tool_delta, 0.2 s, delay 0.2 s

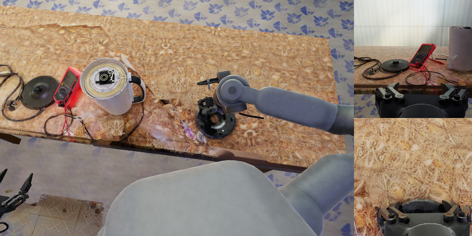R 145 835 398, -7 94 32, 98 0 19, 89. L -517 728 98, 15 28 95, 99 -1 -15, 89. Camera 842, 0 93 37, 100 0 0

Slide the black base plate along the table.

R457519484500500501500
